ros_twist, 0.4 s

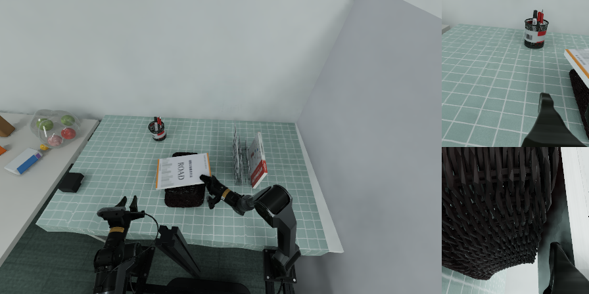R 312 38 118, 59 80 -11, 7 9 99, 15. L 178 317 170, 96 11 -24, 11 -99 -1, 34. Camera -113 -39 904, 62 0 -79, 3 -100 3

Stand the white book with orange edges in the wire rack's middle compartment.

right_twist: {linear: {x: 0.000, y: 0.000, z: -0.002}, angular: {x: 0.00, y: 0.00, z: 0.00}}
right_gripper: {position: 0.000}
left_twist: {linear: {x: 0.000, y: 0.000, z: 0.000}, angular: {x: 0.00, y: 0.00, z: 0.00}}
left_gripper: {position: 0.034}
